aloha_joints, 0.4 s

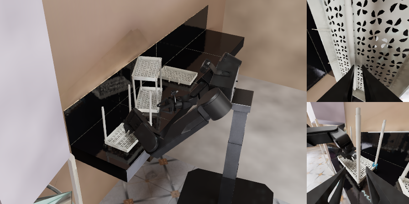R joints -24 47 74 -118 -42 -29 -12, 474 -80 167, 77 64 -1, 64 -77 0, 47. L joints 46 -18 -53 74 12 -56 -64, 621 80 55, 37 -6 -93, -91 17 -37, 18. Torso joints 80. Base. Camera -42 1552 1380, 27 -78 -56, -95 -32 0
[0.809, -0.311, -0.923, 1.300, 0.202, -0.982, -1.124, 0.18, -0.416, 0.820, 1.297, -2.058, -0.725, -0.512, -0.203, 0.47, 0.080, 0.000, 0.000, 0.000]

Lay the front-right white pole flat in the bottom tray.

[0.811, -0.311, -0.917, 1.313, 0.287, -1.003, -1.209, 0.18, -0.416, 0.820, 1.297, -2.058, -0.725, -0.512, -0.203, 0.48, 0.080, 0.000, 0.000, 0.001]
